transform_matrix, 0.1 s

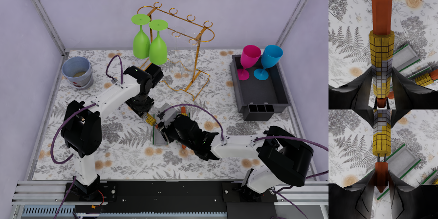R 232 35 105, 61 69 -39, 75 -66 0, 20. L 299 110 106, 18 21 -96, 75 -66 0, 30. Camera -173 11 945, 50 1 -86, 1 -100 -1
right matrix: 0.254 0.753 0.607 0.232 0.296 -0.658 0.693 0.035 0.921 0.003 -0.390 0.105; gripper: 0.020
left matrix: 0.637 0.749 0.183 0.299 0.720 -0.663 0.207 0.110 0.276 0.000 -0.961 0.106; gripper: 0.030

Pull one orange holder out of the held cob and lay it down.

right matrix: 0.256 0.751 0.608 0.220 0.291 -0.660 0.693 0.023 0.922 -0.001 -0.388 0.104; gripper: 0.000
left matrix: 0.614 0.760 0.212 0.307 0.719 -0.649 0.246 0.121 0.325 0.001 -0.946 0.107; gripper: 0.015
